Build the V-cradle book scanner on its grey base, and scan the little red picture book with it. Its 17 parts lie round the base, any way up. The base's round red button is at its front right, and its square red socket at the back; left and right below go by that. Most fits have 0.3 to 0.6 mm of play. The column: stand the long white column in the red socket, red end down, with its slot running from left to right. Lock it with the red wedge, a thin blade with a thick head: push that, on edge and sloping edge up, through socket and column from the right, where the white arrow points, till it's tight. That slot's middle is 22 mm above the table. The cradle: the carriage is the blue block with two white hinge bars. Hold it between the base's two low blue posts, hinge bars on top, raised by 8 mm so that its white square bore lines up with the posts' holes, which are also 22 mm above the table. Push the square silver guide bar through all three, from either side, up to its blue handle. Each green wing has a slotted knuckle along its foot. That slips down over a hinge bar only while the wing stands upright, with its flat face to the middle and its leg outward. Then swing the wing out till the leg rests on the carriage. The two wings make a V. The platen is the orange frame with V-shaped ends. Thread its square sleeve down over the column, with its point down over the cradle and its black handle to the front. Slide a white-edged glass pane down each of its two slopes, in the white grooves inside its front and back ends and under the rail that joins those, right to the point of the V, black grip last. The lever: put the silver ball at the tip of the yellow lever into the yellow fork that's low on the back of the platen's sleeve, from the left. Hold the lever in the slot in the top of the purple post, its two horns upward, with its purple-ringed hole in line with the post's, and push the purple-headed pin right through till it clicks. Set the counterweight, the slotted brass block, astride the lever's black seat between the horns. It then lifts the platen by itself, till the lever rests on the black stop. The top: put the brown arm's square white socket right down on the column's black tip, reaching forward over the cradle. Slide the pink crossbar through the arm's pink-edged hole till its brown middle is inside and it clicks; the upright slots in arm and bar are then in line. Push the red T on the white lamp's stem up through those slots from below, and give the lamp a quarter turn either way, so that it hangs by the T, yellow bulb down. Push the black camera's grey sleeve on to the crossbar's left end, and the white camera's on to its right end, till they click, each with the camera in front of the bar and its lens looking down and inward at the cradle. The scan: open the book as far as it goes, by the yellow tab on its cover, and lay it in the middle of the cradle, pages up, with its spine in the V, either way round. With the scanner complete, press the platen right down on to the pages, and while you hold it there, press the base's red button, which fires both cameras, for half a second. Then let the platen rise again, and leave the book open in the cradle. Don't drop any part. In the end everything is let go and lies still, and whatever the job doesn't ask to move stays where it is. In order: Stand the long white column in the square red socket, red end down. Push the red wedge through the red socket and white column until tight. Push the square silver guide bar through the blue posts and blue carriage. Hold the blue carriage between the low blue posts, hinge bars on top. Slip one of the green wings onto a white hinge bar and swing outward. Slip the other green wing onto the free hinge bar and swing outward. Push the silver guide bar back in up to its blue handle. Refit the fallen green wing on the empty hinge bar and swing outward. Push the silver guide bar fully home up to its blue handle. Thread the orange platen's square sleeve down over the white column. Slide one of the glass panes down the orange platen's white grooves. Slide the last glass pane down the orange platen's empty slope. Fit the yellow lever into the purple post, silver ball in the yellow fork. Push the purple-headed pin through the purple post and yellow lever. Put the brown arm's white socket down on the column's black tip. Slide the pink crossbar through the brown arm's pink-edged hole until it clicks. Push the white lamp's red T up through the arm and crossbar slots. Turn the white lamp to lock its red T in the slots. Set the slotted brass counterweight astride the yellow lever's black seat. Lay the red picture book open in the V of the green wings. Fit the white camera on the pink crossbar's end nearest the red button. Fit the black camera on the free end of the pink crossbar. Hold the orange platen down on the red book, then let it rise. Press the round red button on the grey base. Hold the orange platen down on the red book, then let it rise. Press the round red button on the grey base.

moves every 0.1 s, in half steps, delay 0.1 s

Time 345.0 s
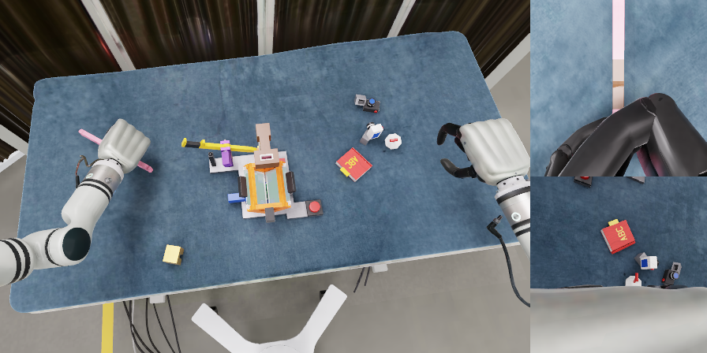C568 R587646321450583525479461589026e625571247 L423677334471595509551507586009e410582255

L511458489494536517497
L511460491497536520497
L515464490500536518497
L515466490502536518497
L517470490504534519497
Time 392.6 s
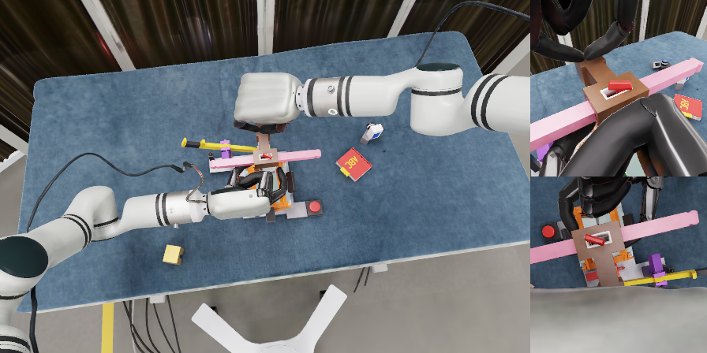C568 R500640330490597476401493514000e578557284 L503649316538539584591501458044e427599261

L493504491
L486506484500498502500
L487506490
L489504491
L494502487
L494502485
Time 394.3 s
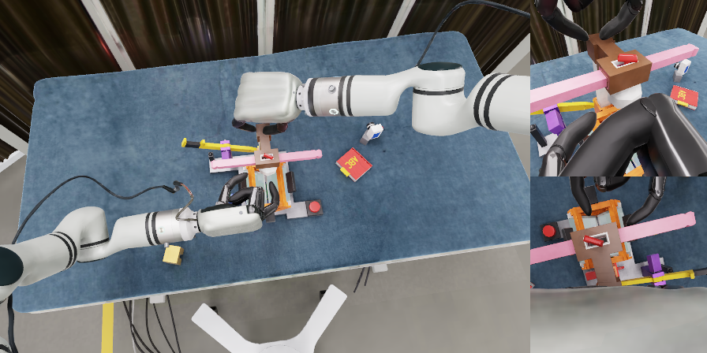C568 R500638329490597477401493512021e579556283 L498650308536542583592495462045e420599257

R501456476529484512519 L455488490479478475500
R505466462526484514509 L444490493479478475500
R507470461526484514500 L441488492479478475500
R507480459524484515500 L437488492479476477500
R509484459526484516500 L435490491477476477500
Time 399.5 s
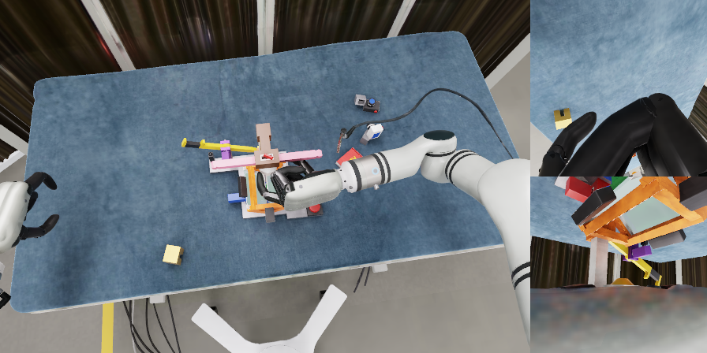C568 R505650316442550564428504431046e584602280 L408646297542583537497460592045e390567219

R494502499
hold
hold
R498500500498500500460
R498500500498500500460
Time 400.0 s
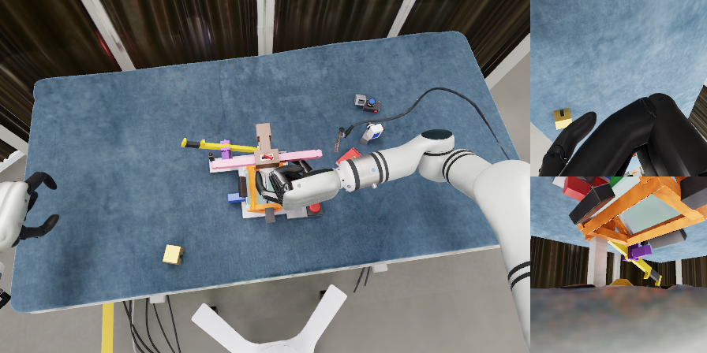C568 R505650316442550564428504431042e583603280 L408646297542583537497460592045e390567219

R498500500500500500468
R498500500500500500469
R498500500500500500469
R500500500
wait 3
R502502500500510498490
R502502502500520498490
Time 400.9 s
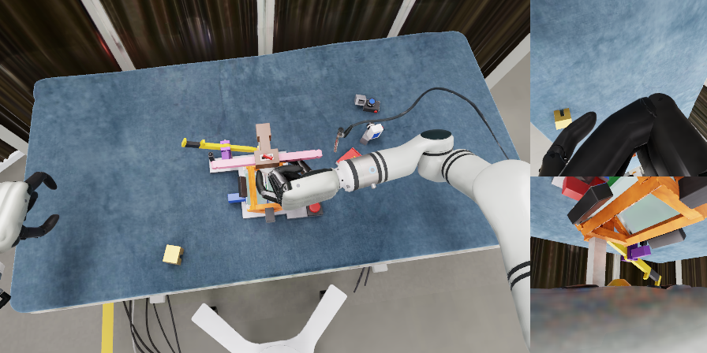C568 R504650316443550565427504432038e584602280 L408646297542583537497460592045e390567219

R506502501498522498490
R506502501498522500490
R506502501500522500490
R504502501500522500490
R504502501498522500490
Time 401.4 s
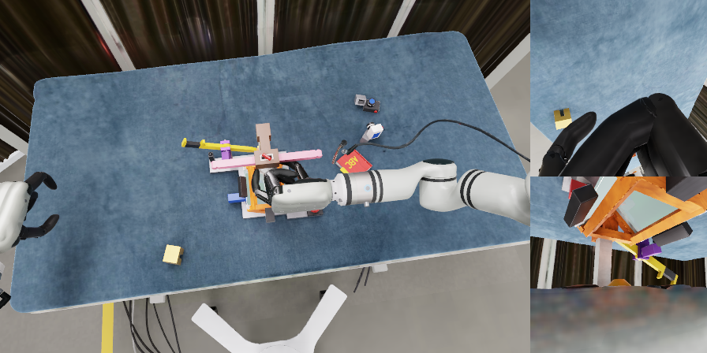C568 R504650316456549575415504447038e595596278 L408646297542583537497460592045e390567219

R504502499498522500490
R502502498498522500490
R501502496498522500490
R501502496498522500490
R501502496498522500490
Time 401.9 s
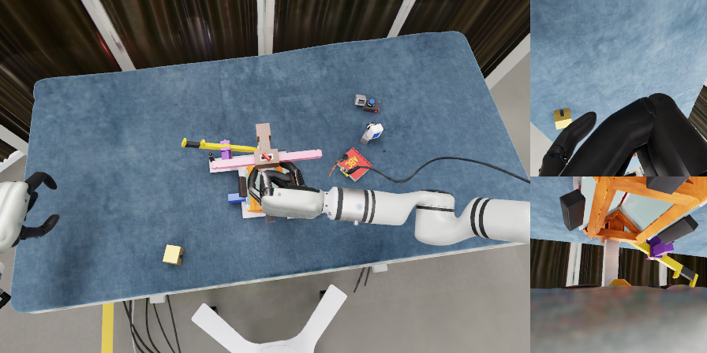C568 R504650316471549583406505465038e602598272 L408646297542583537497460592045e390567219

R501502496498520502490
R501502496496520501490
R499502496498522502490
R499502496498522502490
R499504496496522503490
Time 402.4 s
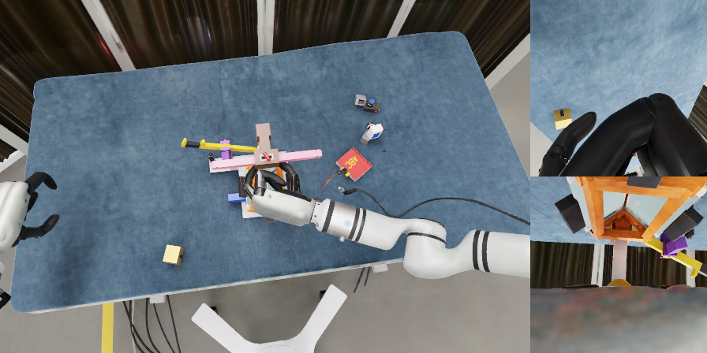C568 R504650316488548587401505484038e606607262 L408646297542583537497460592045e390567219

R499502496498520504490
R497502496498520502490
R496502498498522502490
R496500498496522503490
R496498498497522506490
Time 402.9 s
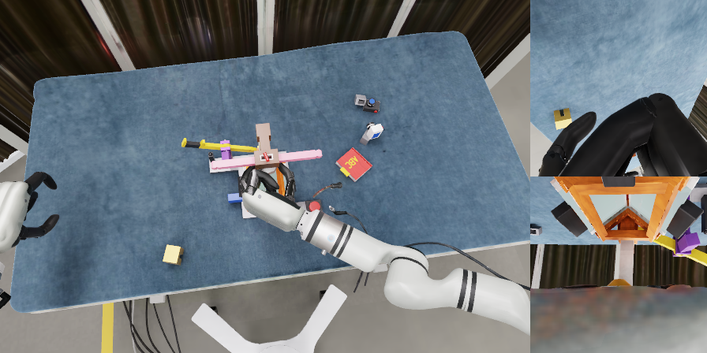C568 R504650316505547588400505503038e604622247 L408646297542583537497460592045e390567219

R496498498497514506490
R498500498496504503490
hold
hold
hold
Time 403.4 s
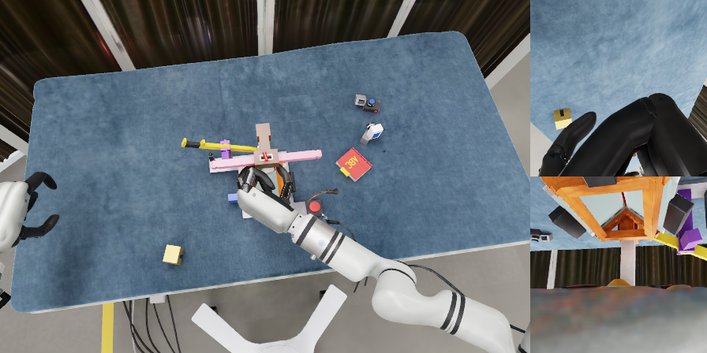C568 R503650315510549587401503510038e599629236 L408646297542583537497460592045e390567219

hold
R500500500500500500522
R500500500500500500522
R500500500500500500515
R500502500500500500505
hold
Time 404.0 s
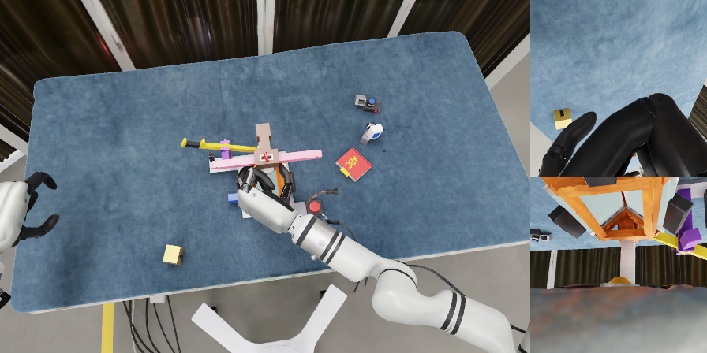C568 R503650315510549587401502510045e600629236 L408646297542583537497460592045e390567219

hold
hold
R497502490
R496502481
R496502481
R496500483
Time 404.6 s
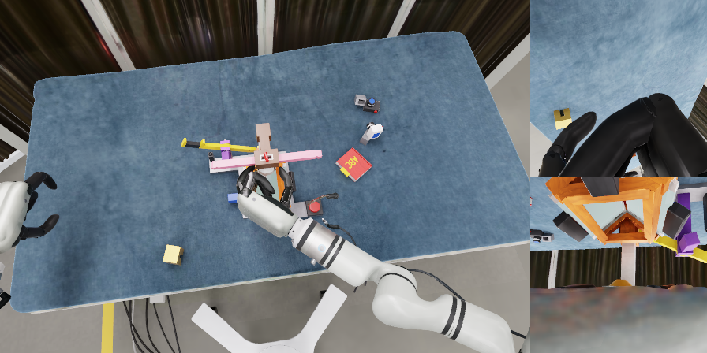C568 R503650313511548587401503510046e600630234 L408646297542583537497460592045e390567219

R498498486
R498498484
R498498484
R496498483
R497498490
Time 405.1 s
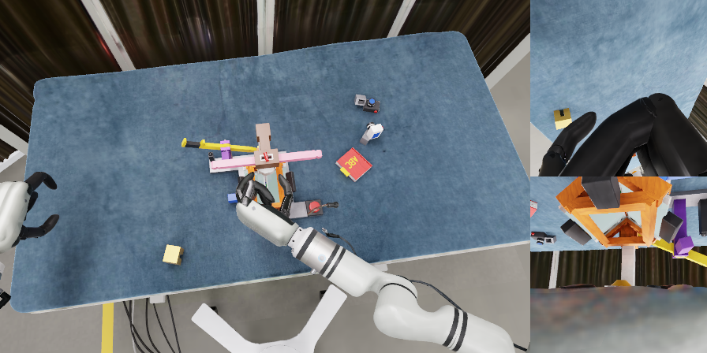C568 R503650310511548587401503510046e599630231 L408646297542583537497460592045e390567219

R499500496e501498504
hold
hold
hold
hold
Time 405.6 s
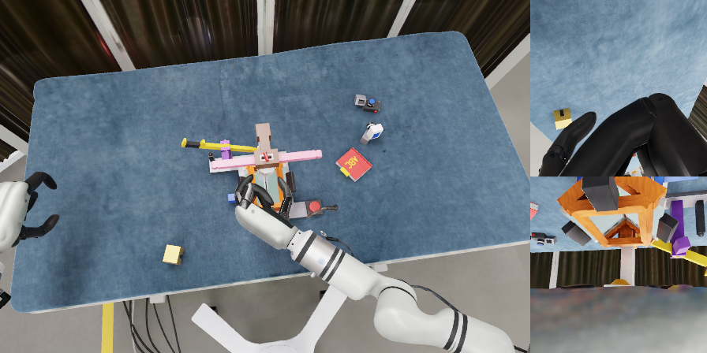C568 R503650309510549587401503510046e600630230 L408646297542583537497460592045e390567219

R509500477494504511500 L521512495491506489500
R516502452489506525500 L540524487482512480500
R532502454486506526500 L545536480482514482500
R547502468489506525500 L545544478484512482500
R543500481491504519500 L539542479486510484500
R546502486492504517500 L537544479486510486500
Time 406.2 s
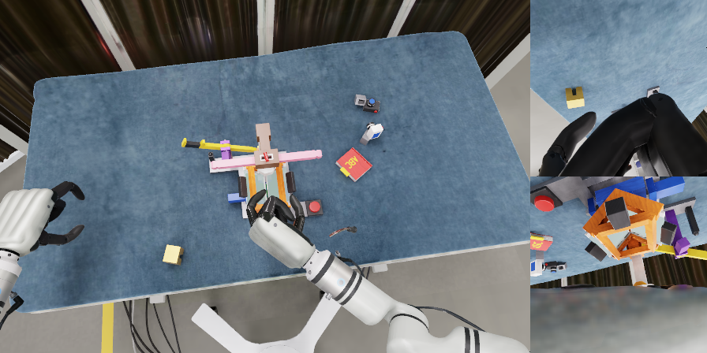C568 R509650300503559581403483516046e606626230 L418653293559578523499472596045e391568222

R556498487489504521500 L540548475484510482500
R552500491490504517500 L537546477484510484500
R557500493490504517500 L533548478486510486500
R565498494487504523500 L538552475484510482500
R561500500490504517500 L534548474486510484500
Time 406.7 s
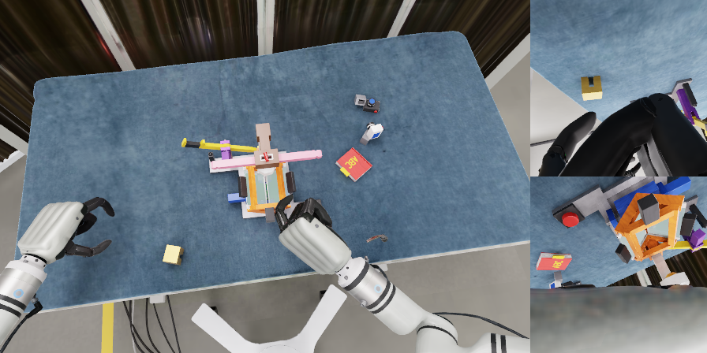C568 R522650297492567574408466521046e613618231 L428665288572569508504485599045e391574225

R560498502490504517500 L533546478486512484500
R568496503487506521500 L537550479484512482500
R562496504490506515500 L533544478488510486500
R562498506488504515500 L535538482490510487500
R569496509483504520500 L540536485488512484500
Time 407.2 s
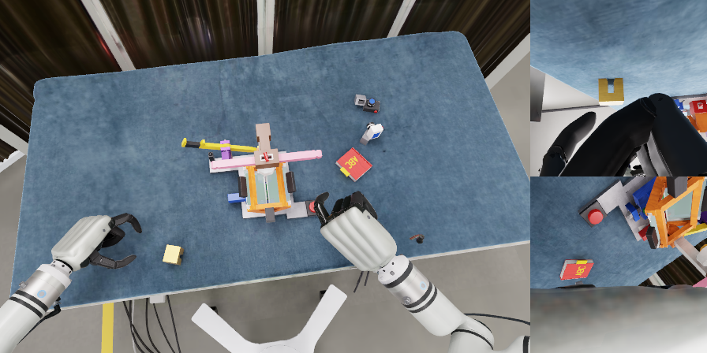C568 R538649297482573566417453529046e619610231 L437676283582557494511496599045e393583229

R563496510488506515500 L538532487489512489500
R561496512488506515500 L517518492497506496500
R567496513483506520500 L502506496
R563494514486506514500
R560494518486506512500
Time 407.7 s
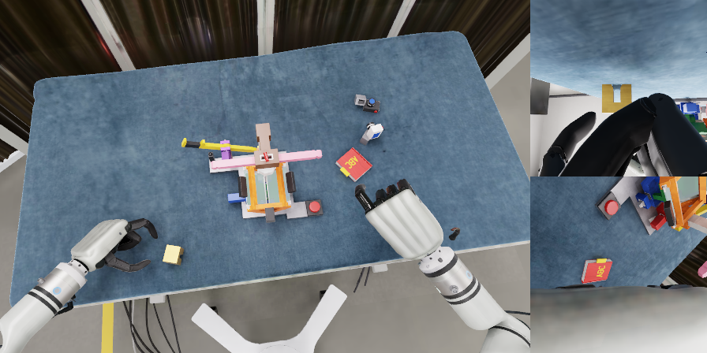C568 R553648300470578555427444540046e624601232 L442681281585550487516499599045e395588232

R566494521482508516500
R556494519486508512500
R553492523484510512500
R561492528480512516500
R545490524487508510500
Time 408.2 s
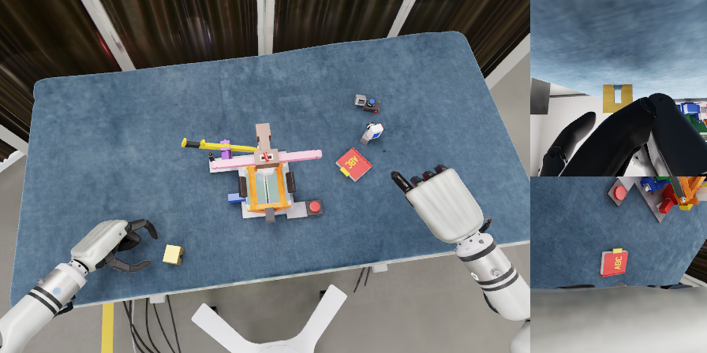C568 R568647305462581544440442555046e627593232 L442681281585550487516499599046e395588231

R541492526485510510500
R548494532478514515500
R535494523487510508500
R527494522487510506500
R529496526482514512500e500466518
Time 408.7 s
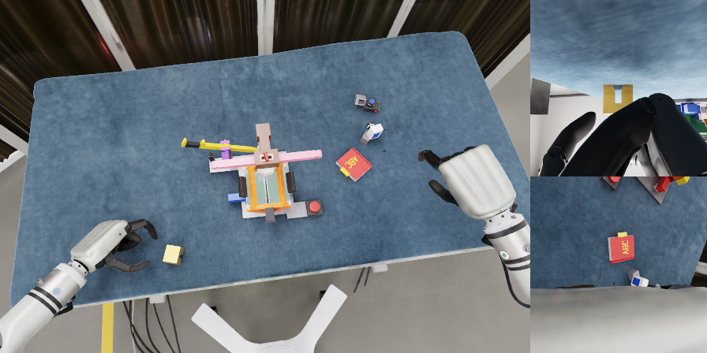C568 R578645311457583536450445567046e628585234 L442681281585550487516499599046e395588231

R527494528485512508500
R516496520487510506500
R514498520487512506500
R512498518489510509500
R508498513491508507500
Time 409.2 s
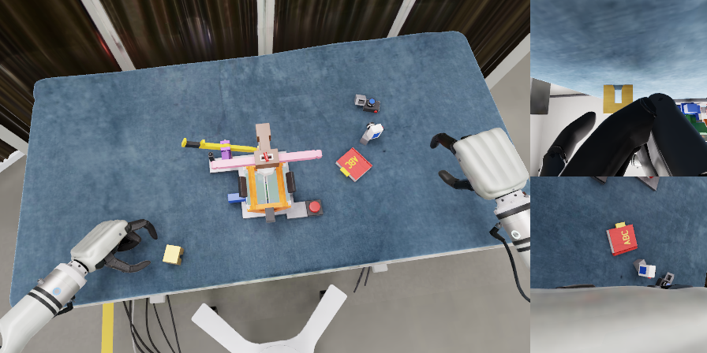C568 R584645317453584529465452581046e628578237 L442681281585550487516499599046e395588231

R509498511494506503500
R505500511491508505500
R504502513487512508500
R502502512487514510500
R503498510491510507500
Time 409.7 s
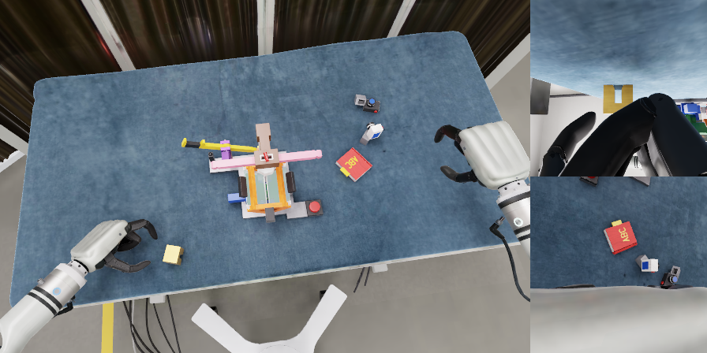C568 R587646320450583525475459588046e628575238 L442681281585550487516499599046e395588231

R499498504496504503500
hold
hold
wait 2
L514508498
L525514497
